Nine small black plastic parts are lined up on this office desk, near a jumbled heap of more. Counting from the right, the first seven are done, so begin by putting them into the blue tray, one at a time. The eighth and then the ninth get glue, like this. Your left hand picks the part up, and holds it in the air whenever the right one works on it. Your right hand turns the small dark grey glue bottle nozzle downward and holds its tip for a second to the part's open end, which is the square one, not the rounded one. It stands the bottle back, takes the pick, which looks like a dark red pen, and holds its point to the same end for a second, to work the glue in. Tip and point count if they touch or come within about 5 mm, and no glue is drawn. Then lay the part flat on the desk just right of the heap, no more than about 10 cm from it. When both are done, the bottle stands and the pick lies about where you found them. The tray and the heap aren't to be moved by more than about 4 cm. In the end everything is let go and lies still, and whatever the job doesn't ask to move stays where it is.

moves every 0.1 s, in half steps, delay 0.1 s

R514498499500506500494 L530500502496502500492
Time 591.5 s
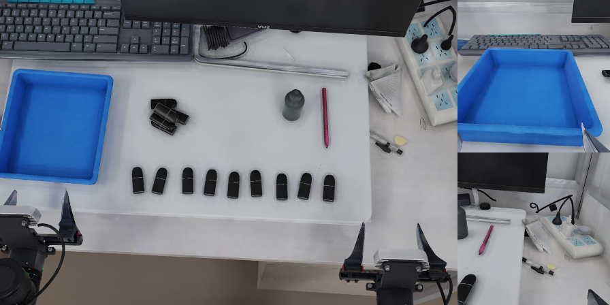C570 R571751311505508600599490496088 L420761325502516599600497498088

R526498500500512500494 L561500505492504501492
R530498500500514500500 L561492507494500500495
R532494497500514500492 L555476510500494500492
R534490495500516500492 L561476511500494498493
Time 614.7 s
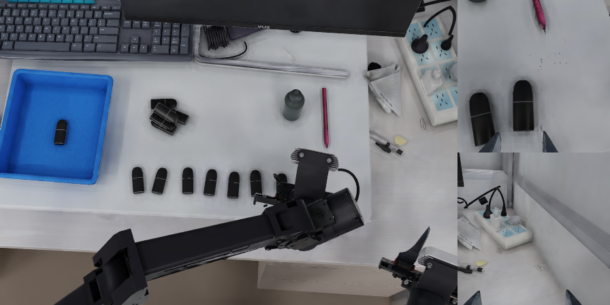C570 R594750307540511591591488461058 L537770327515581557597498478030

L494498504
L496498504
L496498504
L496498504
L496498504
L494498504
L494498504
L496498504
L496498504
L497516518502498502506
L501536532502498502506
L503548542502498502506
L505550542
L504538524
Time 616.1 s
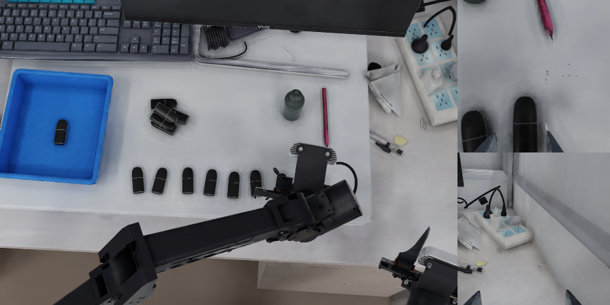C570 R594750307540511591591488461058 L537777333513580558598499479036

L505522512
L504504504
L500500500
hold
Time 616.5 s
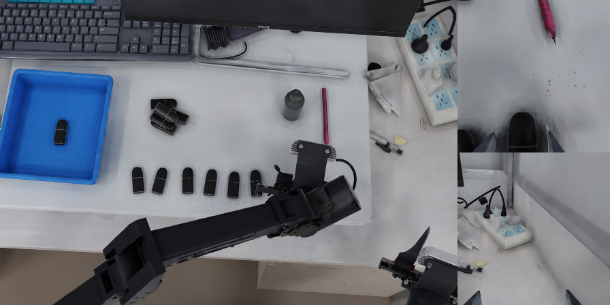C570 R594750307540511591591488461058 L538781335514580558598498479037

hold
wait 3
L498500500500500502472
L498500500500500502472
L498498500500500502483
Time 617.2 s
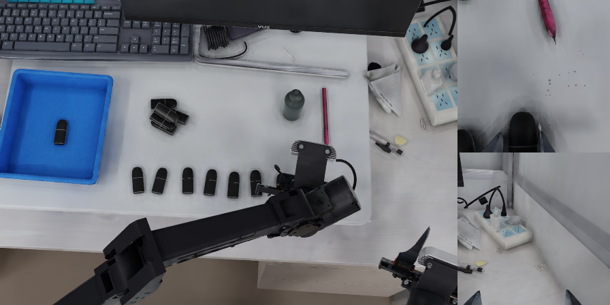C570 R594750307540511591591488461058 L538781335513580558598499479023

L500498502502500500491
L500500502502500500491
L500500502502500500491
L469460511
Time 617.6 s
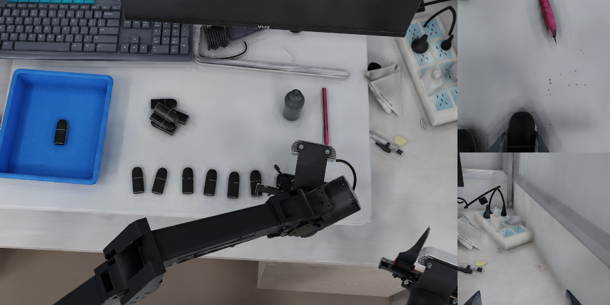C570 R594750307540511591591488461058 L537781335513580558598499478020

L439424517500496500490
L451432518
L479466512
L496504496
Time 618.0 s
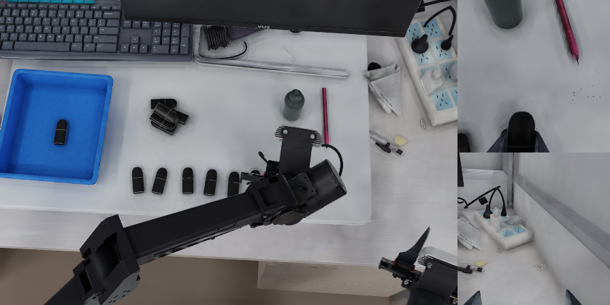C570 R594750307540511591591488461058 L530770338513580559598498481020

L500508494
L500506496
L500506498
L500504498
L500504498
L500506498
L500504498
L500504498
L500504498
L500504498
L500504498
L472494506
L447484514
